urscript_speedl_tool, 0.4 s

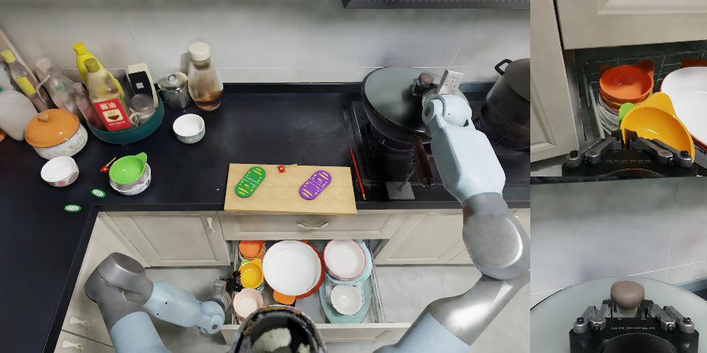R 510 659 836, 23 39 89, 96 4 -27, 36. L -105 1299 439, 25 64 73, 96 -6 -28, 5. Camera 891, 0 82 58, 100 0 0

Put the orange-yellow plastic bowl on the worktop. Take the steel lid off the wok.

speedl(in_tool([0.052, -0.002, -0.022, 0.00, 0.00, 0.00]), a=5) # right
rq_move(255) # right
speedl(in_tool([0.066, 0.005, -0.057, 0.00, 0.00, 0.00]), a=5) # left
rq_move(255) # left
